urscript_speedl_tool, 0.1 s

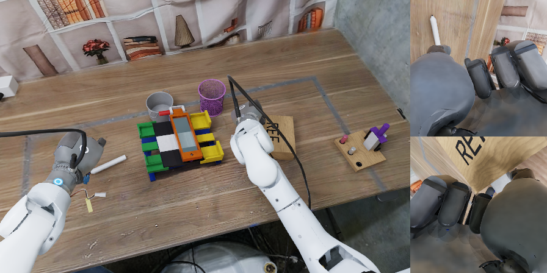R 136 830 572, 36 93 10, -5 13 -99, 34, tips -36 -147 228, -32 -190 229, -10 -145 131, 11 -149 125, 27 -153 115. L -291 694 399, -37 84 39, 21 -34 92, 33, tips -29 144 235, -29 185 235, -4 146 139, 19 148 135, 33 153 123. Camera 875, 0 83 55, 100 0 0

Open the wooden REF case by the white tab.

speedl(in_tool([0.000, 0.000, 0.000, 0.00, 0.00, 0.00]), a=5) # right
rq_move(181) # right
set_thumb([0.000, 0.000, 0.000]) # right
set_index([0.000, 0.000, 0.000]) # right
set_middle([0.000, 0.000, 0.000]) # right
set_ring([0.000, 0.000, 0.000]) # right
set_little([0.000, 0.000, 0.000]) # right
speedl(in_tool([0.000, 0.000, 0.000, 0.00, 0.00, 0.00]), a=5) # left
rq_move(161) # left
set_thumb([0.000, 0.000, 0.000]) # left
set_index([0.000, 0.000, 0.000]) # left
set_middle([0.000, 0.000, 0.000]) # left
set_ring([0.000, 0.000, 0.000]) # left
set_little([0.000, 0.000, 0.000]) # left
